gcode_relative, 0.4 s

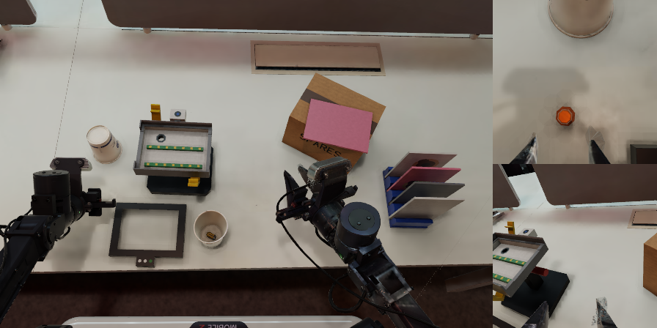R 307 -151 244, 86 44 -28, 38 -89 -25, 33. L 338 298 50, 57 -1 -82, -1 -100 1, 35. Camera 8 -11 957, 41 -6 -91, -2 -100 6

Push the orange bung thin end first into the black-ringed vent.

T1 G91 G1 X-7.4 Y23.0 Z4.2 A14.3 B7.2 C2.3 S33.6
T2 G91 G1 X7.6 Y-0.1 Z-16.2 A0.0 B-0.1 C-0.1 S35.9
